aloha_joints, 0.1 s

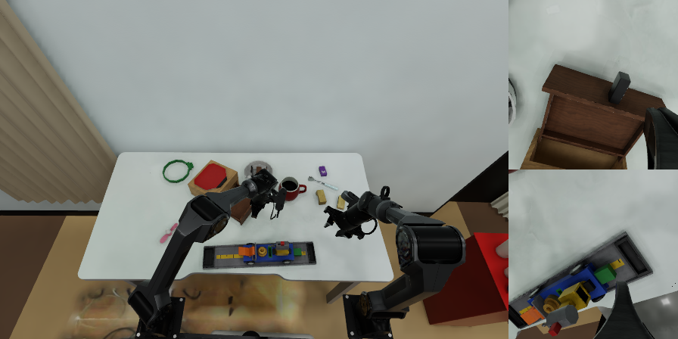R joints -1 93 -38 26 37 10, 255 -243 173, 10 28 -95, -55 -78 -29, 42. L joints -40 139 -105 11 62 58, 370 18 113, 6 12 -99, -97 26 -3, 0. Camera -110 18 1065, 57 1 -82, 0 -100 -1
[-0.695, 2.420, -1.834, 0.189, 1.083, 1.019, 0.00, -0.025, 1.621, -0.667, 0.457, 0.648, 0.181, 0.42]

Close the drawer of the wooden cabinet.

[-0.746, 2.555, -1.951, 0.235, 1.077, 1.181, 0.00, -0.025, 1.621, -0.667, 0.457, 0.648, 0.181, 0.43]
